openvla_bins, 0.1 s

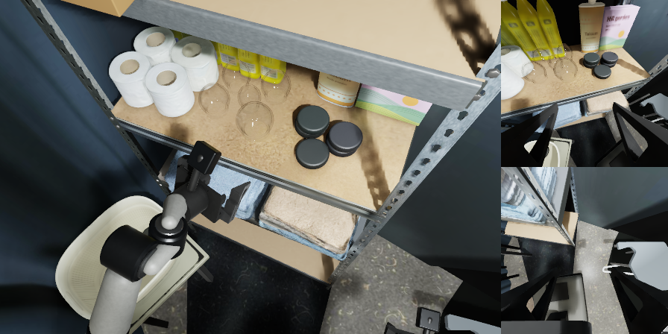R 380 399 849, 21 -10 97, 96 21 -18, 89. L -44 14 683, 56 -41 72, 79 52 -33, 89. Base. Camera 743, -7 -46 -88

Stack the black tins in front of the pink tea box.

128 128 128 128 128 128 252 128 128 128 128 128 128 252 132 126 128
